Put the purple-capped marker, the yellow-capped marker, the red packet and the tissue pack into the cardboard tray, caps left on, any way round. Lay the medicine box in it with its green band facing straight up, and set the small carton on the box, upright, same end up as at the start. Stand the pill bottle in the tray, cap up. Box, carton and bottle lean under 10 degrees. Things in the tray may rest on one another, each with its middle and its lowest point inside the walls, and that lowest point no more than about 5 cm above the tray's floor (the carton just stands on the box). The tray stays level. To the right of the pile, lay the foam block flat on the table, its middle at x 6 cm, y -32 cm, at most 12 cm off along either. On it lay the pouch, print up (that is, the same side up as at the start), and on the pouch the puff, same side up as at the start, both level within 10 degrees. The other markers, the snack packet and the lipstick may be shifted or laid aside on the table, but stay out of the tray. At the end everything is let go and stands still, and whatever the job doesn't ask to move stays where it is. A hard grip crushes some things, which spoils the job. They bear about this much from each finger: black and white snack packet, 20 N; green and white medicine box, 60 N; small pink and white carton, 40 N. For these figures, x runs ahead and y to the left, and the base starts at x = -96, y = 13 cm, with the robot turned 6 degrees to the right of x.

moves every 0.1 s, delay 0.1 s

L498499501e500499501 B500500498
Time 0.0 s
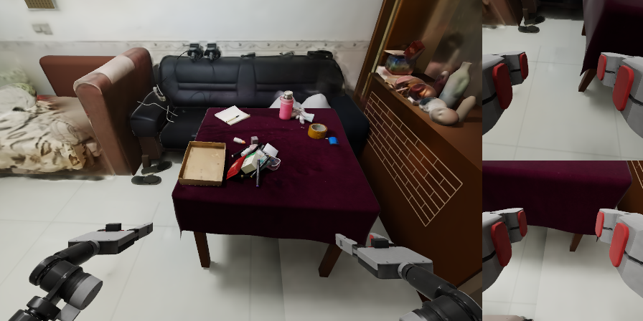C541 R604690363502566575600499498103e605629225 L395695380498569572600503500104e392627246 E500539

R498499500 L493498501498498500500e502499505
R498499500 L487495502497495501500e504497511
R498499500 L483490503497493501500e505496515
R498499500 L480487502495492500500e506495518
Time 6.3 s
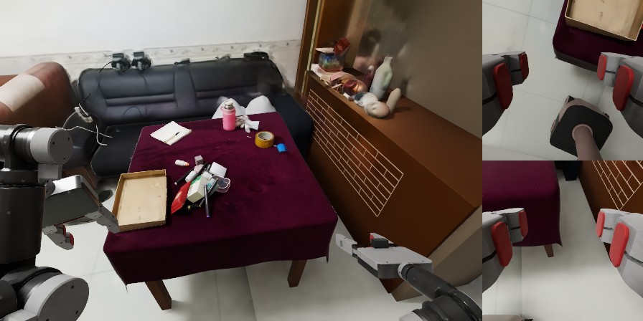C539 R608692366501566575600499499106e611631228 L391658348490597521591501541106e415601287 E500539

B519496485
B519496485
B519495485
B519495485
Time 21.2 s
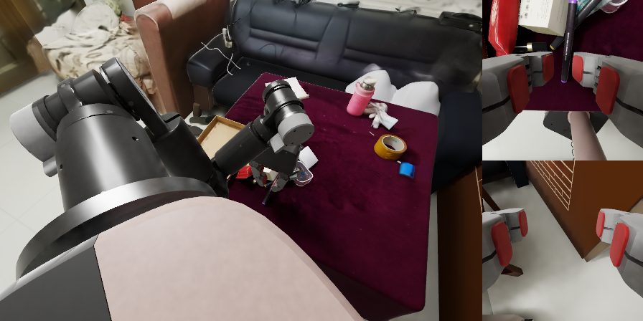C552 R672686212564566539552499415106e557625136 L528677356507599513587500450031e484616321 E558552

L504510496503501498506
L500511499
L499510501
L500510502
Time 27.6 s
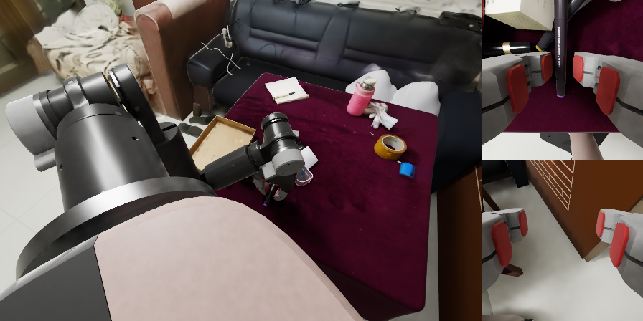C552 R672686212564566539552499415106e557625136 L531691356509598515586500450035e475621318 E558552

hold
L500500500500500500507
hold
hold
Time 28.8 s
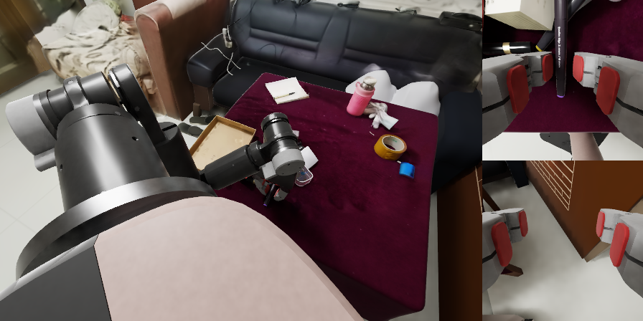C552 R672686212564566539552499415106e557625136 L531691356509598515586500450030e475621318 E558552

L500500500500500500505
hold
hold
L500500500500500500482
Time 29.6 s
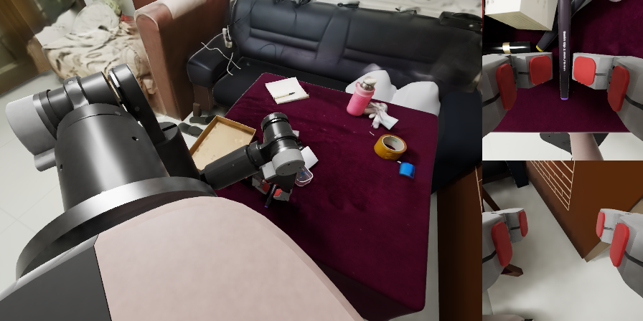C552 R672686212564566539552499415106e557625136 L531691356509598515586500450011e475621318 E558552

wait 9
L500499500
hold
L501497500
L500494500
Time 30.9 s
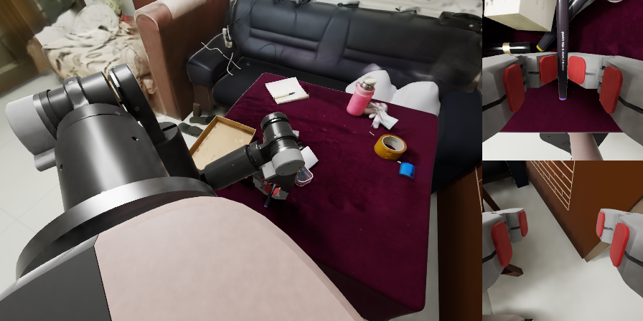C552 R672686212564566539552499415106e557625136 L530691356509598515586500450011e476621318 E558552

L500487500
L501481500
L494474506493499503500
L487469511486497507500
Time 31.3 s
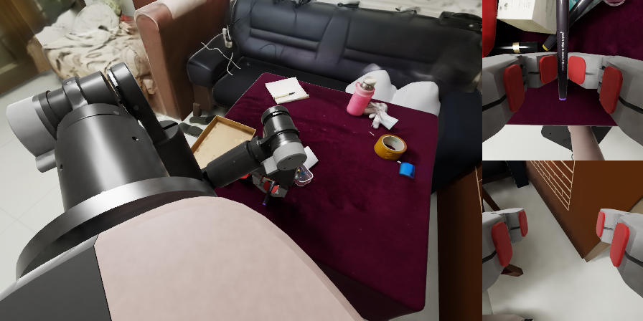C552 R672686212564566539552499415106e557625136 L528684356506599510587500450011e481617323 E558552

L486466515485495508500
L485466515485495507500
L483468513484496507500
L484467515484496508500
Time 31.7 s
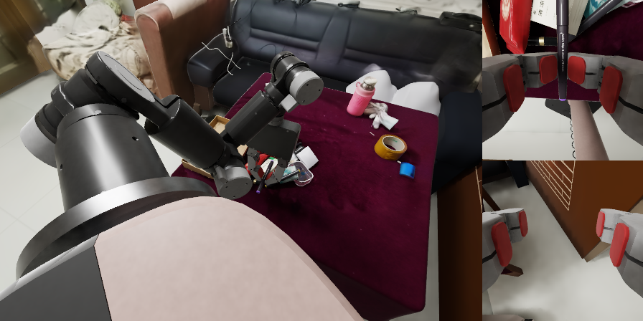C552 R672686212564566539552499415106e557625136 L521670361494599487589500455011e492604338 E558552

L492480510491497504500
L497495503
hold
hold
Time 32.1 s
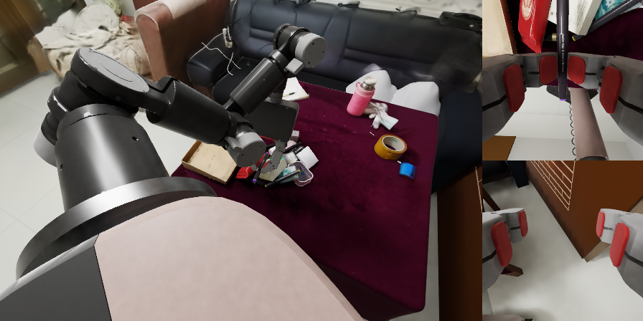C552 R672686212564566539552499415106e557625136 L519665365491597479591500458011e494596347 E558552

hold
L497503503e498502501
L487511511499500499500e490506504
L473521521499499498500e481512507
L459528531500498498500e472517509
L448530537502498498500e466517510
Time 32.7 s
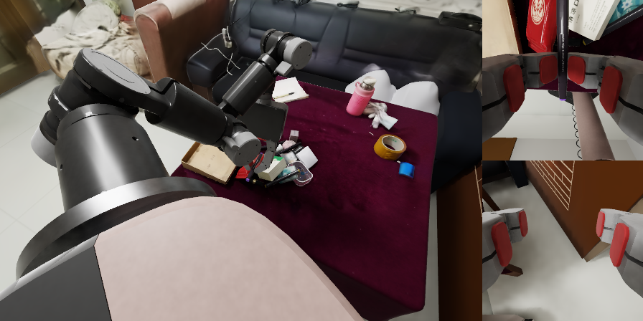C552 R672686212564566539552499415106e557625136 L509673372493597478590497457011e487599349 E558552

L438529542504498498500e463516510
L434524543505499499500e464513509
L436517539505499501500e467509508
L448510529505499501500e475506505
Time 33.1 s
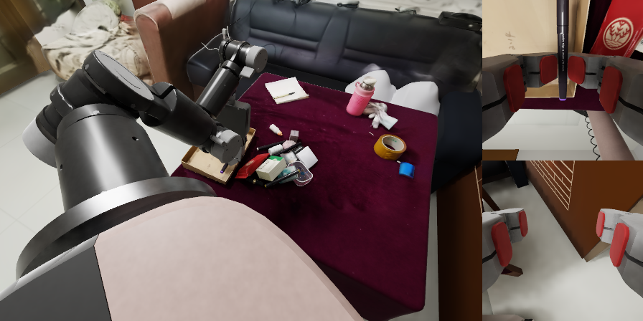C552 R672686212564566539552499415106e557625136 L483683390495599485591498458011e474605352 E558552

L466505518503500501500e484504502
L487501506e494501502
L498500501
hold
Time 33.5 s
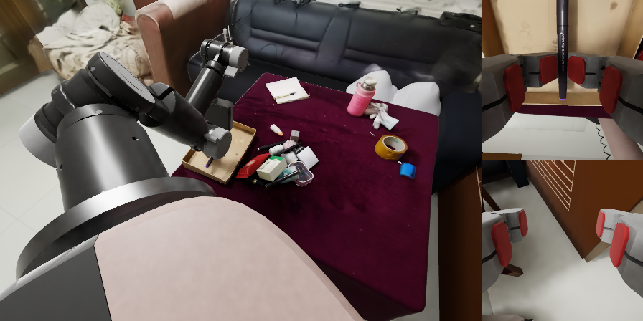C552 R672686212564566539552499415106e557625136 L474685395494599488591500458011e468606354 E558552

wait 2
L501505499e500503497
L503515498500498500500e499506494
L502517497e499506493
L501509497e500504496
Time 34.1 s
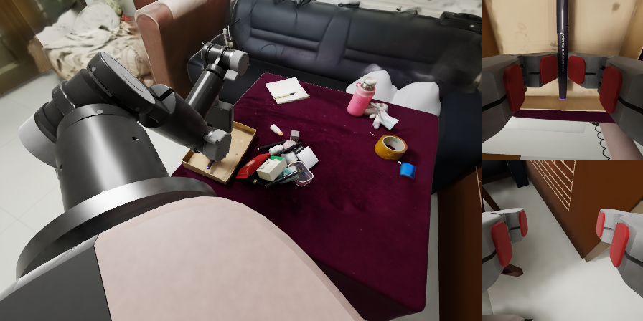C552 R672686212564566539552499415106e557625136 L475689395495599488591500459011e468607353 E558552

L501502499
hold
hold
hold
L500500500500500500526
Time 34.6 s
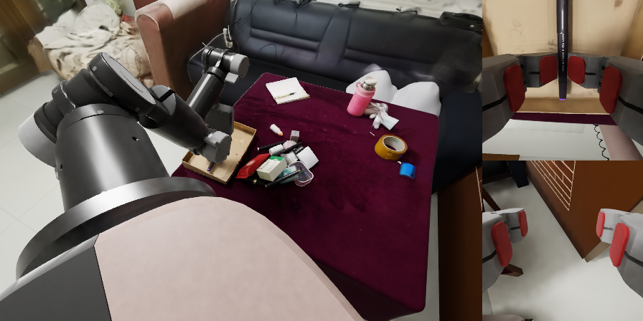C552 R672686212564566539552499415106e557625136 L475690394494599488591500459011e468607352 E558552

L500499500500500500526
L500499500500500500509
hold
L500497500
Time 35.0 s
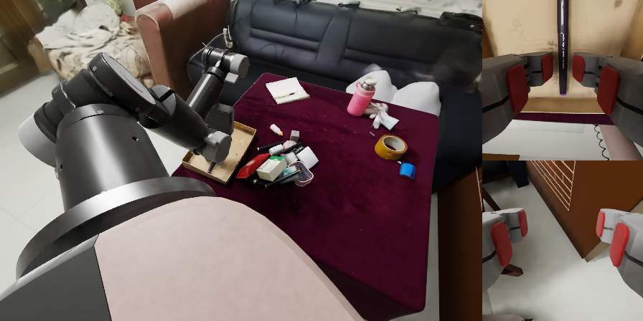C552 R672686212564566539552499415106e557625136 L475690394494599488591500459034e468607352 E558552

L500494500
L500487500
L500480500
L507477498505506501500
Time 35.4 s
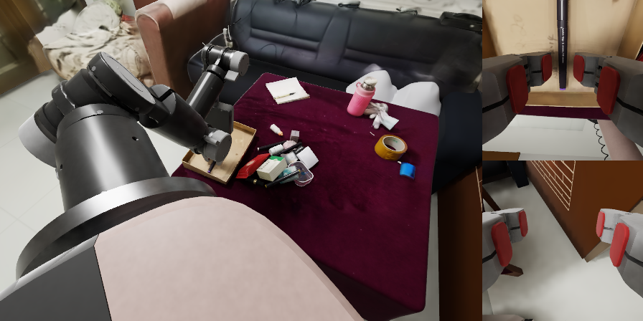C552 R672686212564566539552499415106e557625136 L475685393494599486591500459035e470608351 E558552

L514477495509513503500
L517478492510516503507
L516477492510516503500
L509487495505509502500
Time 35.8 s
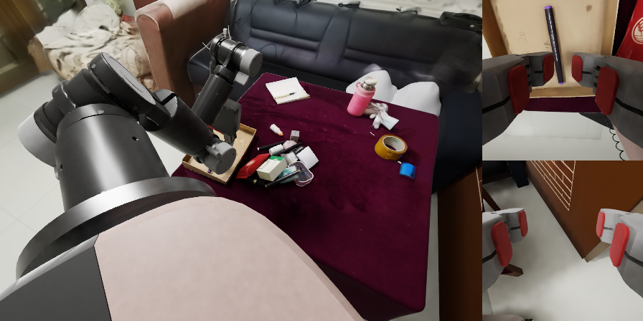C552 R672686212564566539552499415106e557625136 L480674392488599503581511442033e473609347 E558552

L504497498501502500505
hold
hold
hold
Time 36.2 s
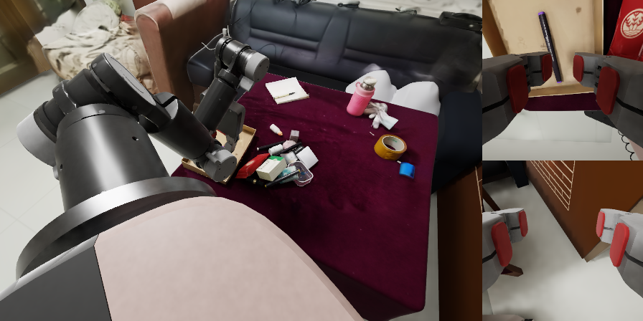C552 R672686212564566539552499415106e557625136 L481674391488599504579512441035e475610345 E558552

hold
L500500500500500500505
hold
hold
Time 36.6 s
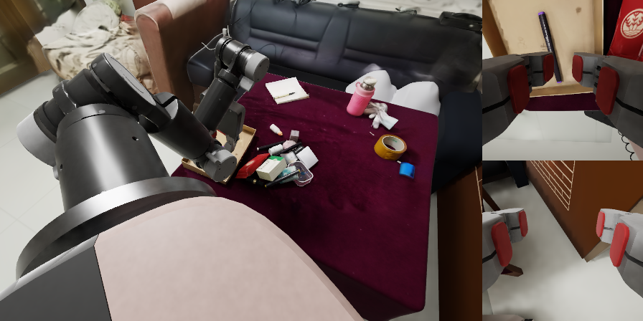C552 R672686212564566539552499415106e557625136 L481674391488599504579512441031e475610345 E558552

L500500500500500500506
hold
hold
hold
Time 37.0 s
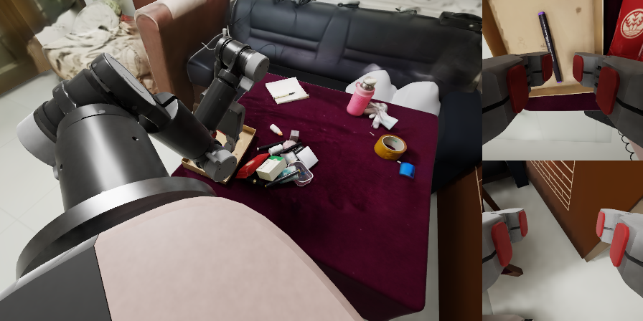C552 R672686212564566539552499415106e557625136 L481674391488599504579512441035e475610345 E558552

hold
L500500500500500500506
hold
hold
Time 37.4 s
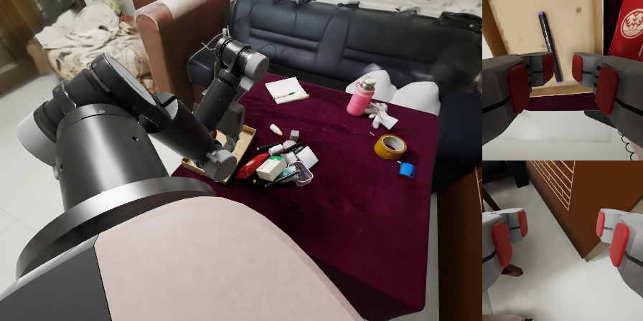C552 R672686212564566539552499415106e557625136 L481674391488599504579512441033e475610345 E558552

L500500500500500500505
hold
hold
hold
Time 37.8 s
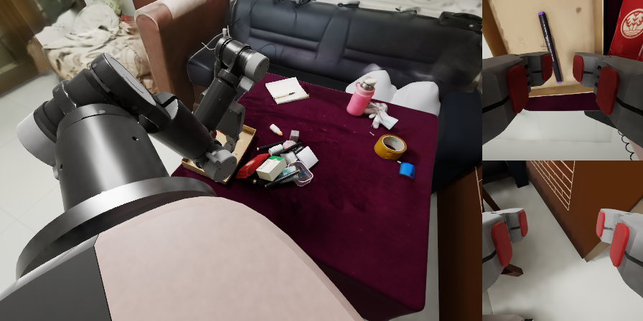C552 R672686212564566539552499415106e557625136 L481674391488599504579512441036e475610345 E558552

hold
L508503495500501500505e505500496
L527507483500503502500e518502483
L549509470501506503500e532500470
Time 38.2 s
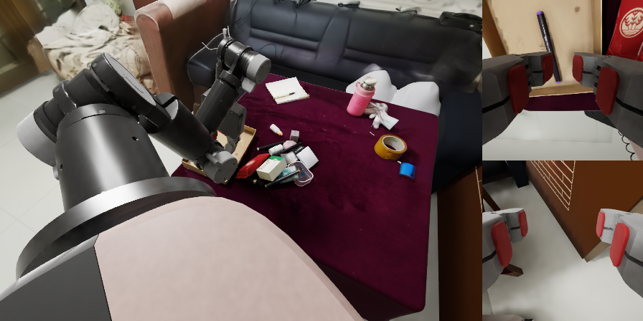C552 R672686212564566539552499415106e557625136 L485675388487599505579514440030e479610341 E558552

L563504466503507501506e537498462
L563497468504507499500e533494463
L545494477504506499500e522495474
L518497490502502499500e508498490
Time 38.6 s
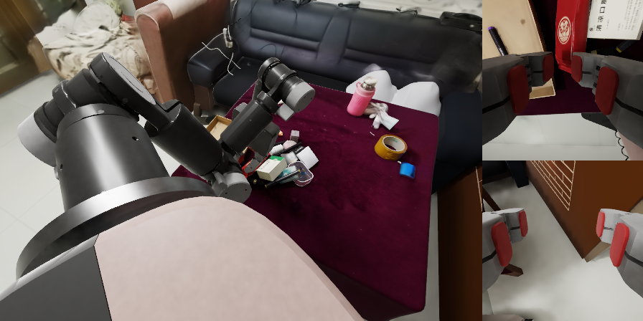C552 R672686212564566539552499415106e557625136 L510675375487599511572517433036e490610329 E558552

L504499498
L500500500500500500505
hold
hold
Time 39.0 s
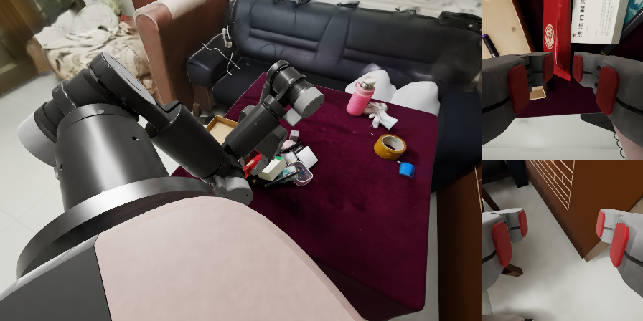C552 R672686212564566539552499415106e557625136 L510675375488599512572517433029e491609327 E558552

L500500500500500500506
hold
hold
hold
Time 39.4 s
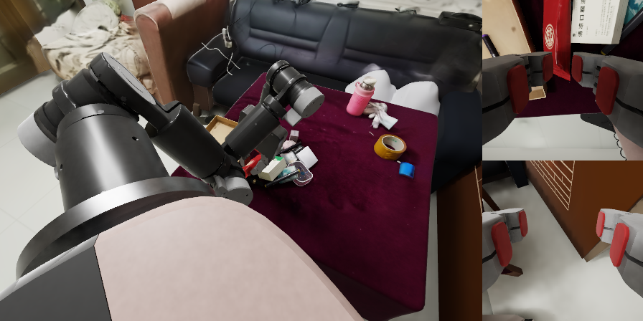C552 R672686212564566539552499415106e557625136 L510675375488599512572517433036e491609327 E558552

hold
hold
hold
hold
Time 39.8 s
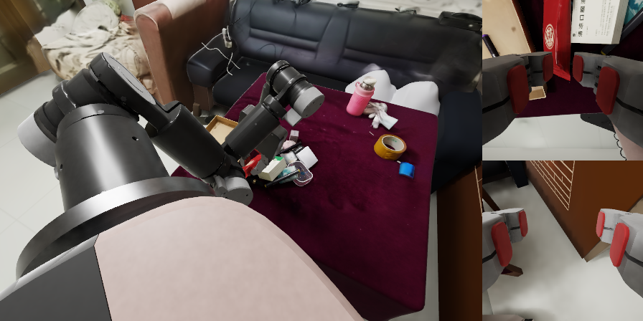C552 R672686212564566539552499415106e557625136 L510675375488599512572517433029e491609327 E558552

L499500500500500500507
hold
L498504502501499502524
L497508503502498503529
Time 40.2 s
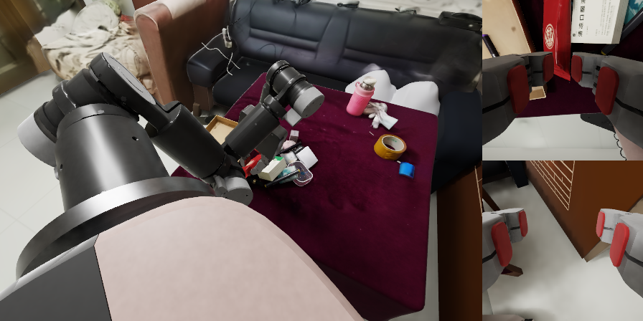C552 R672686212564566539552499415106e557625136 L510675375487598512573518434050e491609327 E558552

L497509502502498503508
L497509502502498503500
L497507502502498502500
L498505501
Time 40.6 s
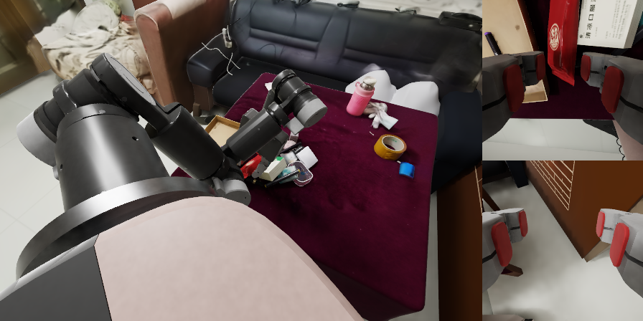C552 R672686212564566539552499415106e557625136 L509679377482597515574523437056e490610326 E558552

L498505501
L498505501
L498505501
L499505500e495503505
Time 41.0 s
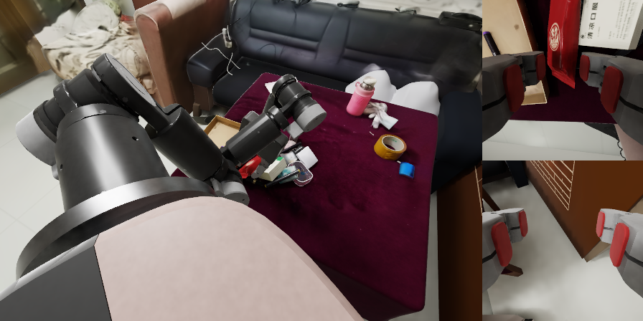C552 R672686212564566539552499415106e557625136 L509681377482597516574524437059e489611326 E558552

L499505500e494503505
L498504502
L498503501
L498503500
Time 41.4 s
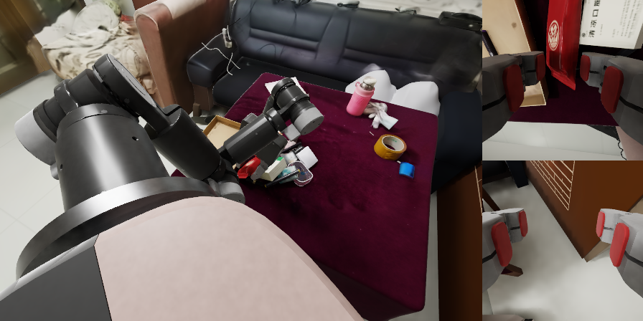C552 R672686212564566539552499415106e557625136 L508683377482597516574524437058e488612327 E558552

L499503500
L499503500
L499503501
L499502501
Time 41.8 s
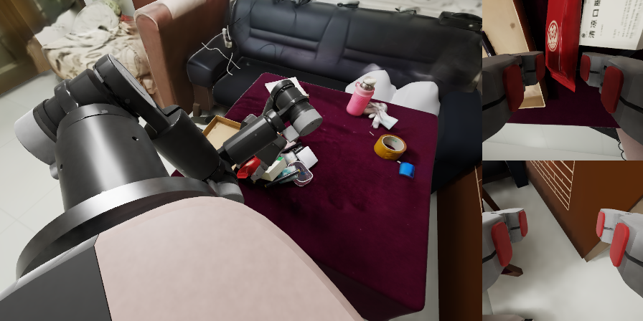C552 R672686212564566539552499415106e557625136 L508684377482597516574524437058e487612327 E558552

L499502500
L499502500
L498502500
L499502500
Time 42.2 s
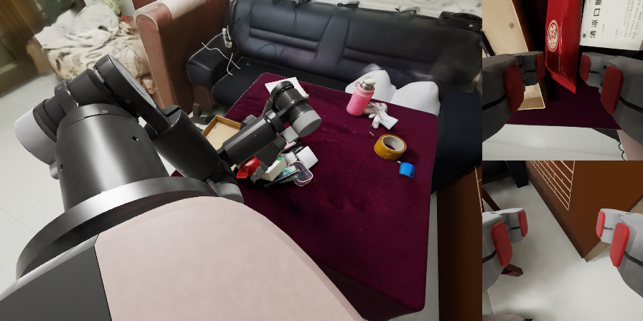C552 R672686212564566539552499415106e557625136 L508685377482597516574524437058e487613327 E558552

L499503500
L499503501
L499502501
L499502500
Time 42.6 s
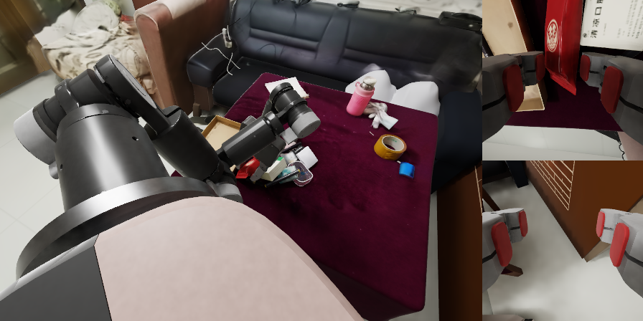C552 R672686212564566539552499415106e557625136 L508686378482597516574524437058e486613326 E558552

hold
hold
hold
hold
L500500500500500501460
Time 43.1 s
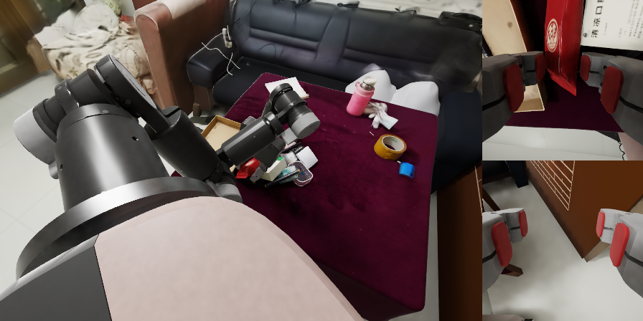C552 R672686212564566539552499415106e557625136 L508686378482597516574524437058e486613326 E558552

L499499500500500501460
L500499500500500500493
L500500500500500500507
hold
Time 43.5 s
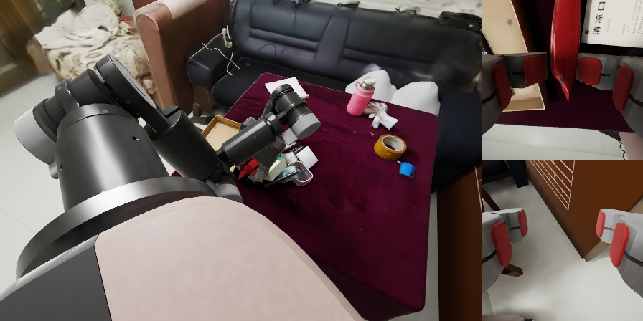C552 R672686212564566539552499415106e557625136 L507686377481597515574524437014e486613326 E558552

L500499500
L500497501
L500495500
L500487500
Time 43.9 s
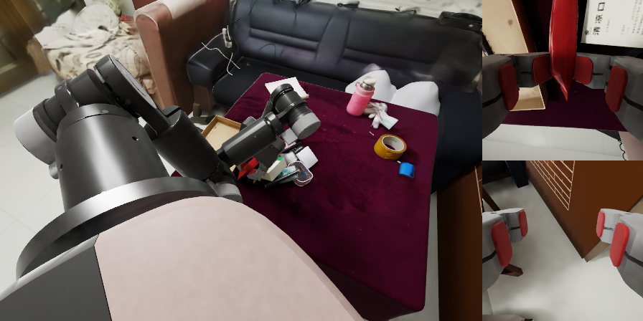C552 R672686212564566539552499415106e557625136 L507686377481597515574524437014e487612327 E558552

L500481500
L501468501
L501456500
L502472501
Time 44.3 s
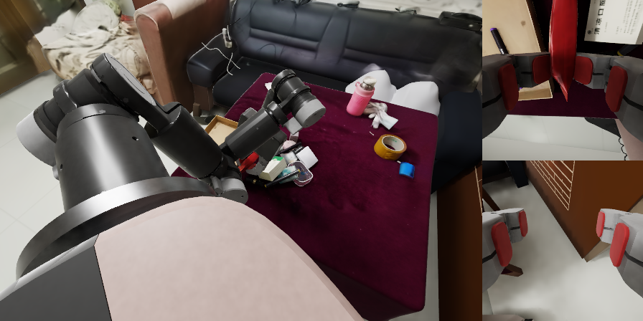C552 R672686212564566539552499415106e557625136 L506673377480597515574525437014e490610329 E558552

L502493502
hold
hold
L472502512502495503500e490506504
L408503535507483511500e468516514
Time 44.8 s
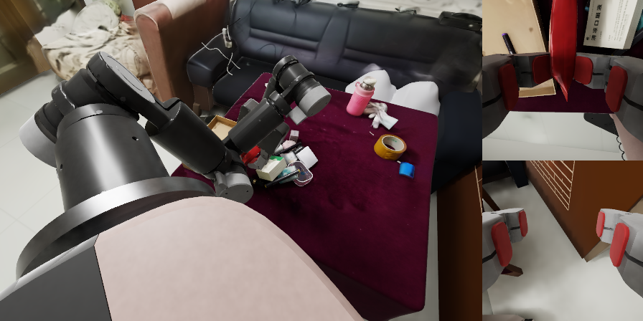C552 R672686212564566539552499415106e557625136 L504671380480597516575526439015e489609332 E558552

L361495546511475518500e451521521
L383488533510480515500e458515517
L448492513505491507500e480506507
L489498502
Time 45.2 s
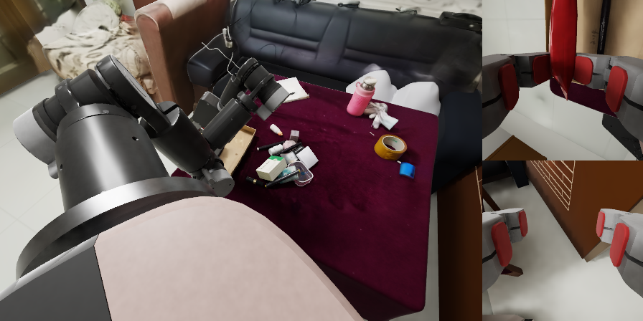C552 R672686213564566539553499415106e557625136 L460668393457588519581547465015e476614337 E558552

hold
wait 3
L498514501500503500500e491507492
L493540499500508500500e474519476
L490544495500508500500e470519473
